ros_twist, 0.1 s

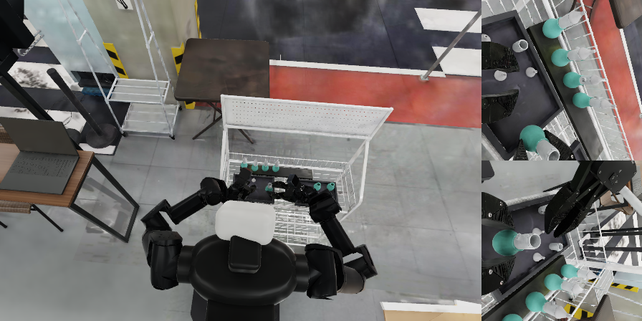R 450 -122 105, 35 73 -59, 90 -43 1, 37. L 470 -25 99, 58 -35 -73, -51 -86 1, 24. Camera -101 12 1335, 50 2 -87, 7 -100 2

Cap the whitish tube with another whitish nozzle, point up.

right_twist: {linear: {x: 0.000, y: 0.000, z: 0.000}, angular: {x: 0.00, y: 0.00, z: 0.00}}
right_gripper: {position: 0.000}
left_twist: {linear: {x: 0.008, y: 0.022, z: -0.025}, angular: {x: 0.03, y: -0.01, z: 0.17}}
left_gripper: {position: 0.024}
